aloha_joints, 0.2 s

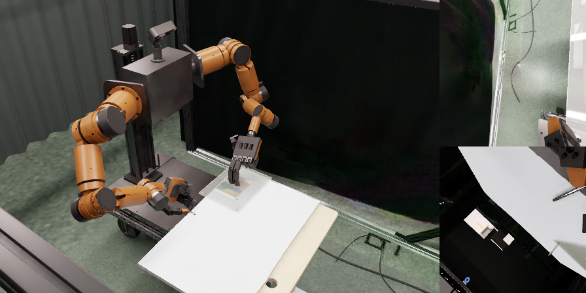R joints 120 -49 10 98 -127 9 -99, 286 -253 -4, 93 -11 -34, -10 -99 5, 21, tips -95 -80 143, -84 -97 142, -61 -115 140, -37 -90 42, -19 -109 34. L joints -96 -77 -83 99 -63 -59 -112, 339 156 32, -9 41 -91, 72 -61 -35, 151, tips -95 46 167, -185 204 102, -161 229 98, -37 91 43, -18 109 35. Camera 1210 -1358 1351, -46 68 -56, 83 56 0
[-1.669, -1.351, -1.454, 1.721, -1.097, -1.026, -1.957, 1.00, -0.095, 0.046, 0.167, -0.185, 0.204, 0.102, -0.161, 0.229, 0.098, -0.037, 0.091, 0.043, -0.018, 0.109, 0.035, 2.091, -0.856, 0.178, 1.710, -2.223, 0.160, -1.723, 0.14, -0.095, -0.080, 0.143, -0.084, -0.097, 0.142, -0.061, -0.115, 0.140, -0.037, -0.090, 0.042, -0.019, -0.109, 0.034]

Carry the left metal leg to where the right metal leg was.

[-1.669, -1.351, -1.454, 1.721, -1.097, -1.026, -1.957, 1.00, -0.094, 0.046, 0.167, -0.185, 0.204, 0.101, -0.161, 0.229, 0.098, -0.037, 0.091, 0.043, -0.018, 0.109, 0.035, 2.092, -0.861, 0.181, 1.708, -2.223, 0.164, -1.723, 0.13, -0.095, -0.080, 0.143, -0.084, -0.098, 0.142, -0.060, -0.114, 0.140, -0.037, -0.090, 0.043, -0.019, -0.110, 0.034]
